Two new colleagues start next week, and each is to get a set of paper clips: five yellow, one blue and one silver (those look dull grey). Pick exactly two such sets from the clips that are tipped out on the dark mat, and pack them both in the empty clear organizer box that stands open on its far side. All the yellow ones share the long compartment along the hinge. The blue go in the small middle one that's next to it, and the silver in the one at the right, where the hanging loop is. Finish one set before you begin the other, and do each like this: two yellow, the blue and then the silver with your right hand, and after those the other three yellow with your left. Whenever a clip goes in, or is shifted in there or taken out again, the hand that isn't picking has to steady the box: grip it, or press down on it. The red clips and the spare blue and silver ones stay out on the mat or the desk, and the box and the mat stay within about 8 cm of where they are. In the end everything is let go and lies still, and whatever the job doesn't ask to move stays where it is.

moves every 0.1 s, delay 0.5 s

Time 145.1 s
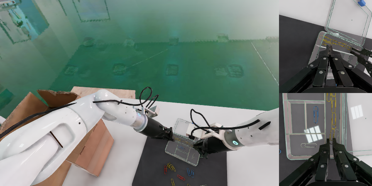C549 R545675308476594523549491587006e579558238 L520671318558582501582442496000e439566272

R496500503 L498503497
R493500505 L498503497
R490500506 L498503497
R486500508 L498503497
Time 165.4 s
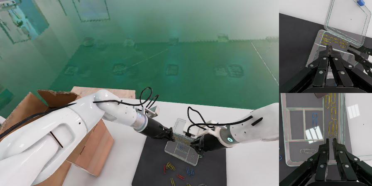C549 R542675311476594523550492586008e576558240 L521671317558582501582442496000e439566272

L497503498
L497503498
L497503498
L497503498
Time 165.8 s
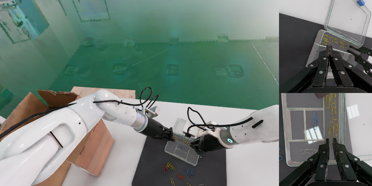C549 R542675310476594524550491586008e577558239 L521671317558582501582442496000e439566272

L497503498
L497503498
L497503498
L497503498
L497503498
R500498500 L497503498
R500496501 L497503498
R501495501 L497503498
R501494502 L497503498
R501495505 L497503498
R501496507 L497503498
R501497508 L497503498
R500497508 L497503498
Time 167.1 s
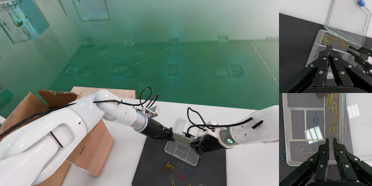C549 R542675310476594523550491586008e577558239 L521671317558582501582442496000e439566272

R500496508 L497503498
R500496507 L497503498
R500496507 L497503498
R500496507 L497503498
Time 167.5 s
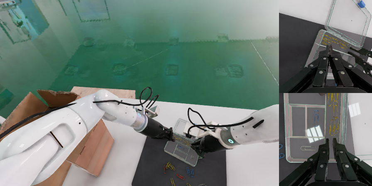C549 R543675309476595522550492586008e577558239 L521671317558582501582442496000e439566272

R500496507 L497503498
R500496506 L497503498
R499497505 L497503498
R499498503 L497503498
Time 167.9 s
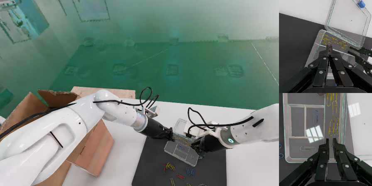C549 R543675309476595522550492586008e577558240 L521671317558582501582442496000e439566272

R500499502 L497503498
L497503498
L497503498
R501500500 L497503498
R502501500 L497504498
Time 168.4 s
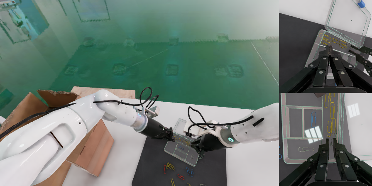C549 R543674310476594523550491586008e577558240 L521671317558582501582442496000e439566272

R502502499 L497504498
R502503499 L497504498
R501503499 L497504498
R501503499 L497504498
R500502498 L497504498
R500502498 L497504498
R500501498 L497504498
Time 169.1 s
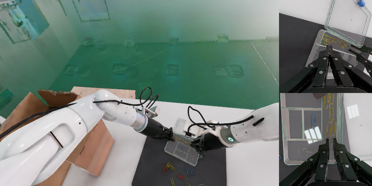C549 R543674311476594524550491586008e577558240 L521671317558582501581442496000e439566272

R500502498 L497504498
R500502498 L497504498
R500501498 L496504498
L497504498
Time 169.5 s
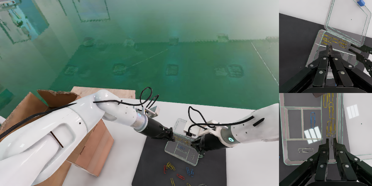C549 R543675311476594524551491586008e577558239 L521671317558581501581442496000e439566272

L497504498
L497504498
L497504498
L496504498
R500501499 L496504498
L497504498
L497504498
L497504498
L497504498
L496504498
L496504498
L497504498
L497504498
L497504498
L497504498
L496504498
L496504498
R499501498 L497504498
R498501496 L497504498
R498501496 L497504498
R498501497 L497504498
R499501498 L496504498
R499501498 L496504498
R499501498 L497504498
R499501498 L497504498
R499501498 L497504498
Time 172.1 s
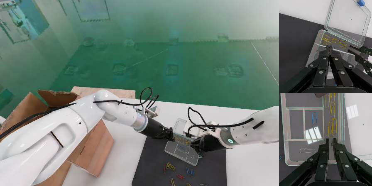C549 R543675310476594524551491586008e578558239 L521671317558581501581442496000e439566272

R499501498 L496504498
R499501498 L496504498
R499501498 L497504498
R499501497 L497504498
R498501496 L497504498
R498501496 L496504498
R499501497 L496504498
R499501497 L497504498
R499501497 L497504498
R499501497 L496504498
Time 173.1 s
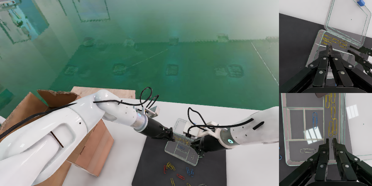C549 R543675310476594524551491586008e578558239 L521671317558581501581442496000e439566272

R499501497 L496504498
R499501497 L497504498
R499501498 L497504498
R499501498 L496504498
R499501498 L496504498
R499500498 L497504498
R500498498 L497504498
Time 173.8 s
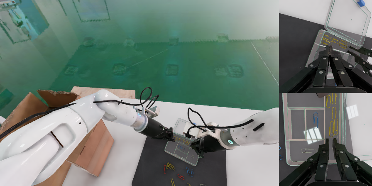C549 R542675310476594524551490586008e578558238 L521671317558581501581442496000e439566272

R500497499 L496504498
R500496499 L496504498
R500496501 L496504498
R500497502 L496504498
R500497503 L496504498
R500497503 L496504498
R500497503 L496504498
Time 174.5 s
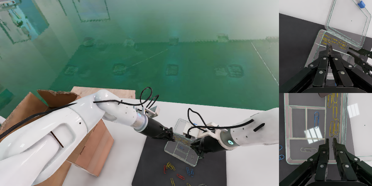C549 R542675309476594524551491586008e579558238 L521671317558581501581442496000e439566272

R500497503 L496504498
R500498503 L496504498
R500498503 L496504498
R500499502 L496504498
R500499502 L496504498
L496504498
L496504498
L496504498
L496504498
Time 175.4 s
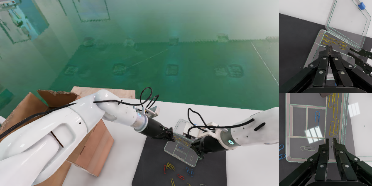C549 R542674309476594523550491586008e579558238 L521671317558581501581442496000e439566272

R501500501501501500500 L496504498
R501501501501502499500 L496504498
R503502499500502499500 L496504498
R502502498500502499500 L496504498
R502502499 L496504498
R501502499 L496504498
R501502499 L496504498
R501501499 L496504498
L496504498
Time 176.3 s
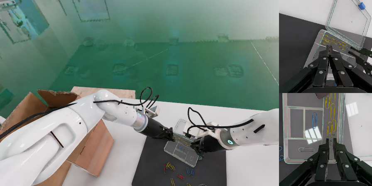C549 R543674310477594525553490584008e580558238 L521671317558581501581442496000e439566272

L496504498
L496504498
L496504498
L496504498
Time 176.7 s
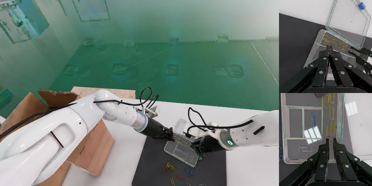C549 R543674310478594525553490584008e580558238 L521671317558581501581442496000e439566272

L496504498
R501501499 L496504498
L496504498
R500502499 L496504498
R500502500 L496504498
L496504498
L496504498
R500501500 L496504498
R500502500 L496504498
L496504498
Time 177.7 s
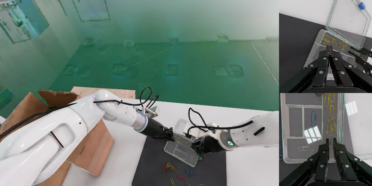C549 R543675309478594525553490584008e580558237 L521671317558581501581442496000e439566272

L496504498
L496504498
L496504498
L496504498
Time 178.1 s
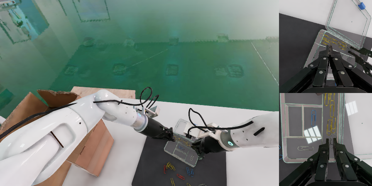C549 R543675309478594525553490584008e580558237 L521671317558581501581442496000e439566272

L496504498
L496504498
L496504498
L496504498
L496504498
R499501499 L496504498
L496504498
R499501498 L496504498
R498501496 L496504498
R498501496 L496504498
R499501496 L496504498
R500501497 L496504498
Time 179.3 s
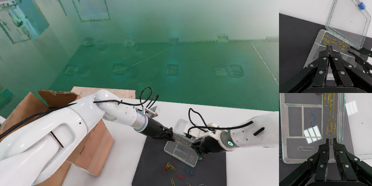C549 R543675309478594525554490584008e580558237 L521671317558581501581442496000e439566272

R501501498 L496504498
R501501498 L496504498
R501501498 L496504498
R501501499 L496504498
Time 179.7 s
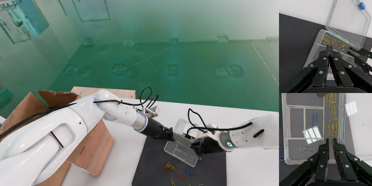C549 R542675309478594526554489584008e580558237 L521671317558581501581442496000e439566272

L496504498
L496504498
L496504498
L496504498
R500501499 L496504498
L496504498
L496504498
L496504498
L496504498
L496504498
L496504498
L496504498
L496504498
L496504498
L496504498
L496504498
L496504498
L496504498
L496504498
L496504498
L496504498
L496504498
L496504498
R500500499 L496504498
R500499499 L496504498
L496504498
R500498500 L496504498
R500497500 L496504498
R500497500 L496504498
R499497501 L496504498
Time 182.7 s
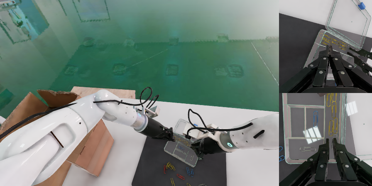C549 R543675309478594526554490584008e581558237 L521671317558581501581442496000e439566272

R499497501501501500492 L496504498
R499497501501501500492 L496504498
R499497503 L496504498
R499497505 L496504498
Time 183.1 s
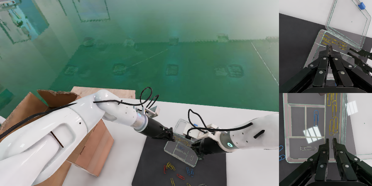C549 R543675308478594525553490584008e581558237 L521671317558581501581442496000e439566272

R498497504 L496504498
R498497503 L496504498
R498498502 L496504498
L496504498
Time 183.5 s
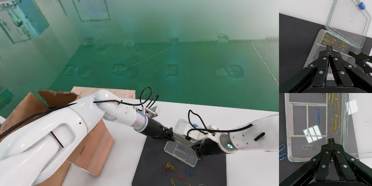C549 R543675307479594525554490584000e581558236 L521671317558581501581442496000e439566272

L496504498
L496504498
L496504498
L496504498
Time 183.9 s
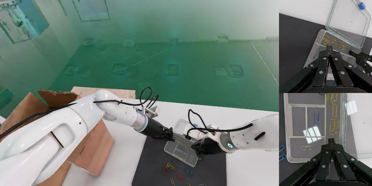C549 R543674308479594526554489583000e581558236 L521671317558581501581442496000e439566272

L496504498
L496504498
L496504498
L496504498
R500500500500500501514 L496504498
R501500500499501501510 L496504498
R503501500499502501508 L496504498
R501501499499502501500 L496504498
R501500500499503501500 L496504498
R502501500499503501500 L496504498
L496504498
R500500500499501501500 L496504498
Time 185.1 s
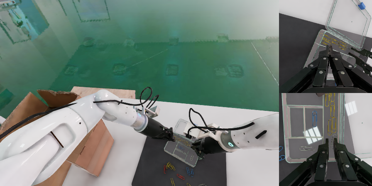C549 R543674309478594526555490583010e581558236 L521671317558581501581442496000e439566272

L496504498
L496504498
L496504498
L496504498
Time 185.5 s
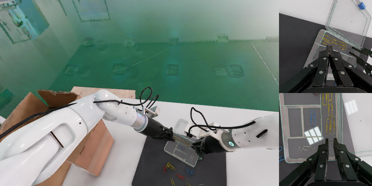C549 R544674309478594526558491581010e581558236 L521671317558581501581442496000e439566272

L496504498
L496504498
L496504498
L496504498
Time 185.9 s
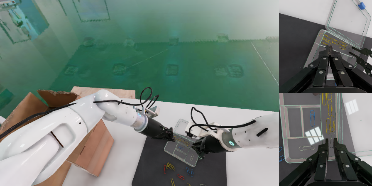C549 R544674309478594526558492581010e581558237 L521671317558581501581442496000e439566272

R501501500 L496504498
L496504498
R502501500 L496504498
R502502500 L496504498
R502502499 L496504498
R502502500 L496504498
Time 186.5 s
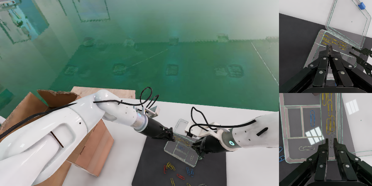C549 R544674309478594525558492581010e581558237 L521671317558581501581442496000e439566272

R501502500 L496504498
R501503500 L496504498
R501502500 L496504498
R501502500 L496504498
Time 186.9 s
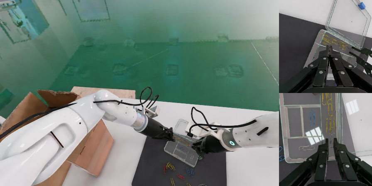C549 R544674309478594525558492581010e581558237 L521671317558581501581442496000e439566272

R501502500 L496504498
R501502500 L496504498
L496504498
L496504498
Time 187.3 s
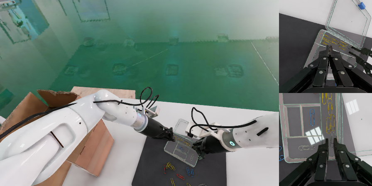C549 R544675309478594525558492581010e581558237 L521671317558581501581442496000e439566272

L496504498
L496504498
L496504498
L496504498
L496504498
L496504498
L496504498
R501502499 L496504498
R500502498 L496504498
R500502498 L496504498
R500502497 L496504498
R501502496 L496504498
R501502496 L496504498
R501502497 L496504498
R501502497 L496504498
R501502497 L496504498
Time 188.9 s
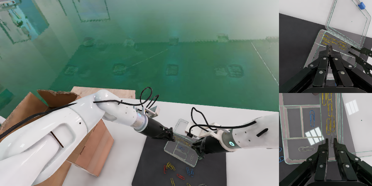C549 R544675309477594526559492581010e581558236 L521671317558581501581442496000e439566272

R502502497 L496504498
R502502498 L496504498
R501502498 L496504498
R501502498 L496504498
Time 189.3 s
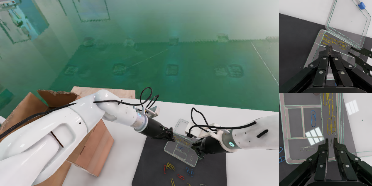C549 R544675309477594526559492581010e581558236 L521671317558581501581442496000e439566272

R501502498 L496504498
R501501498 L496504498
R501501498 L496504498
R501502497 L496504498
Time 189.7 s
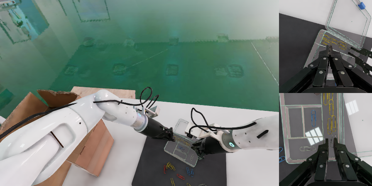C549 R544675308477594526558492581010e581559236 L521671317558581501581442496000e439566272

R500501497 L496504498
R500501497 L496504498
R500501497 L496504498
R500501497 L496504498
R500501497 L496504498
R500501497 L496504498
R500501498 L496504498
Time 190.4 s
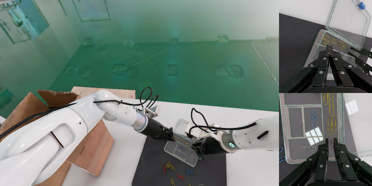C549 R544675308477594526559492581010e582559236 L521671317558581501581442496000e439566272

R500501498 L496504498
R500501498 L496504498
R500501498 L496504498
R500501498 L496504498
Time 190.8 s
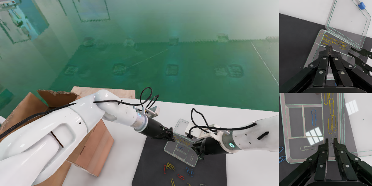C549 R544675308478594526559492581010e582559236 L521671317558581501581442496000e439566272

R500501498 L496504498
L496504498
R500500499 L496504498
L496504498
L496504498
R500499499 L496504498
R500498499 L496504498
R500498499 L496504498
R500497500 L496504498
R500497500 L496504498
R500497501 L496504498
R500497502 L496504498
R499497503 L496504498
R499497503 L496504498
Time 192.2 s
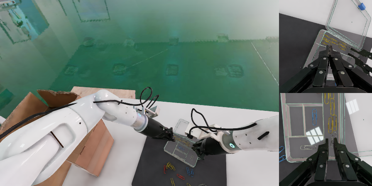C549 R544675307478594526559492581010e582558236 L521671317558581501581442496000e439566272

R499497503 L496504498
R499497503 L496504498
R499497503 L496504498
R499498503 L496504498
R500499502 L496504498
R500499502 L496504498
L496504498
L496504498
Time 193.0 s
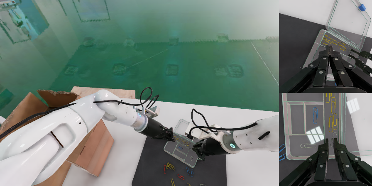C549 R544674307478594525558492581010e582558236 L521671317558581501581442496000e439566272

L496504498
L496504498
R499500501 L496504498
R499500501 L496504498
R499500502 L496504498
R498500503 L496504498
R498500503 L496504498
R498500503 L496504498
R499500502 L496504498
R500499502 L496504498
L496504498
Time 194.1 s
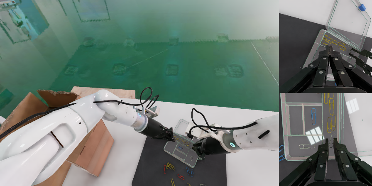C549 R544674308478594525558492581010e582558236 L521671317558581501581442496000e439566272

L496504498
L496504498
L496504498
L496504498
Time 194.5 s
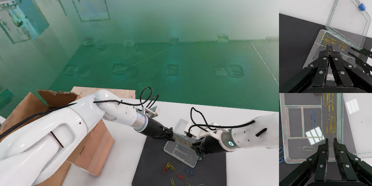C549 R543674309478594525558492581010e581558237 L521671317558581501581442496000e439566272

L496504498
L496504498
L496504498
L496504498
R501501500 L496504498
L496504498
R501502500 L496504498
R500502499 L496504498
R500503499 L496504498
R500503499 L496504498
R500503499 L496504498
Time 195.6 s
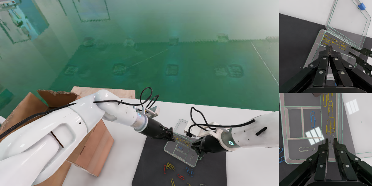C549 R543674309478594525558492581010e581558237 L521671317558581501581442496000e439566272

R499502499 L496504498
R499502499 L496505498
R499502499 L496504498
R499502499 L496504498
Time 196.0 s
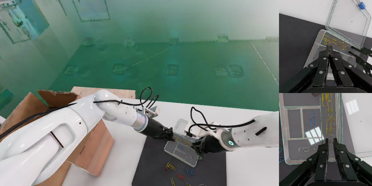C549 R544674309478594525558492581010e580558237 L521671317558581501581442496000e439566272

R499502499 L496504498
L496504498
L496504498
L496504498
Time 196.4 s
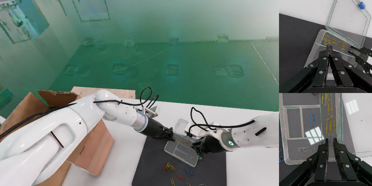C549 R544675309478594525558492581010e580558237 L521671317558581501581442495000e439566272

L496504498
L496504498
L496504498
L496504498
L496504498
L496504498
R499501499500501500490 L496504498
R499502499500501500490 L496504498
R500502498500499499494 L496504498
R502501498500500499494 L496504498
R502501498500500499494 L496504498
R501501499 L496504498
R501501499 L496504498
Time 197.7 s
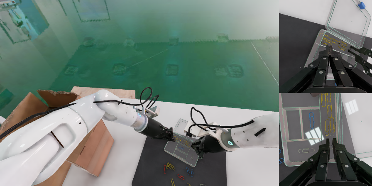C549 R543675309478594526559492580007e580559237 L521671317558581501581442496000e439566272

L496504498
L496504498
L496504498
L496504498
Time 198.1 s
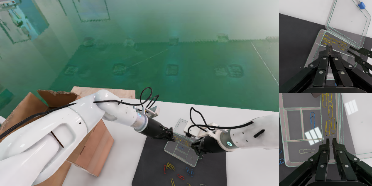C549 R543675309478594526559491580007e580559237 L521671317558581501581442496000e439566272

L496504498
L496504498
R501499499 L496504498
R501498499 L496504498
R501497499 L496504498
R500495500 L496504498
R499494501 L496504498
R498492502 L496504498
R498491501 L496504498
R498489502 L496504498
R499488502 L496504498
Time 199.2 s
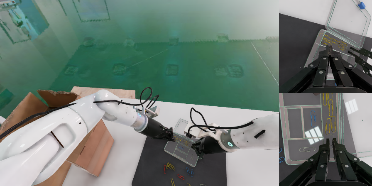C549 R544675309479594526559491580007e581558237 L521671317558581501581442496000e439566272

R499487502 L496504498
R499488501 L496504498
R498491502 L496504498
R499493502 L496504498
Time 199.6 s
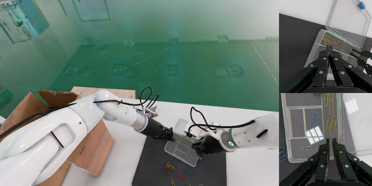C549 R543673308479594526559492580007e582557236 L521671317558581501581442496000e439566272

R499495502 L496504498
R499497502 L496504498
R498498502 L496504498
R498498502 L496504498
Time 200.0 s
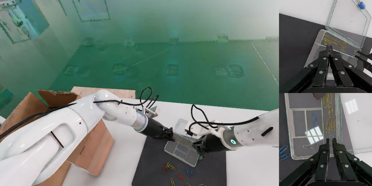C549 R543669308479594526559491580007e583555236 L521671317558581501581442496000e439566272

R498498502 L496504498
R498498502 L496504498
R499499501 L496504498
L496504498
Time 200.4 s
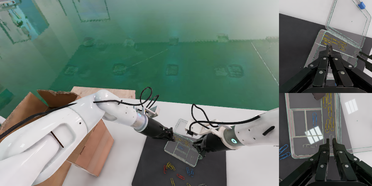C549 R544668308479594526559491581007e585554236 L521671317558581501581442496000e439566272

L496504498
L496504498
R507499490 L496504498
R514499480 L496504498
R529504464 L496504498
R537507453 L496504498
R533514460 L496504498
R521518474 L496504498
R507516488 L496504498
R504514495 L496504498
R502510500 L496504498
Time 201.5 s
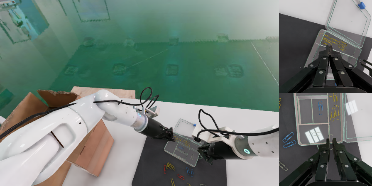C549 R549667299478594526558491581007e592554229 L521671317558581501581442496000e439566272

R500507499 L496504498
R500504499 L496504498
R500502499 L496504498
L496504498
